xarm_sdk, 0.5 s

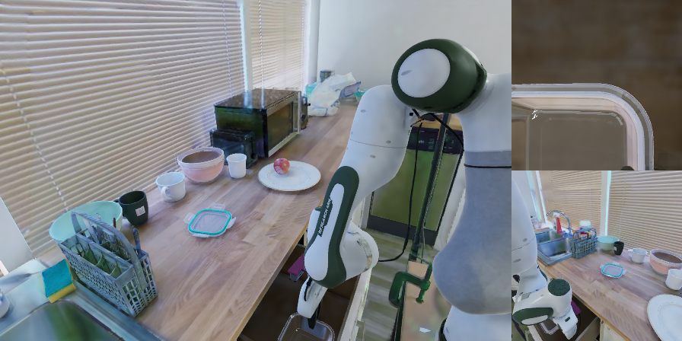R 324 -24 72, -1 26 -97, -5 -96 -26, 10. Camera 193 469 813, 44 -77 -46, -88 -47 -5
arm.set_servo_cartesian([323.5, -24.3, 72.3, -164.9, 1.1, -2.7])
arm.set_gripper_position(96)

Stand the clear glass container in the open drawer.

arm.set_servo_cartesian([330.1, -16.3, 66.8, -164.7, 0.1, -2.0])
arm.set_gripper_position(0)
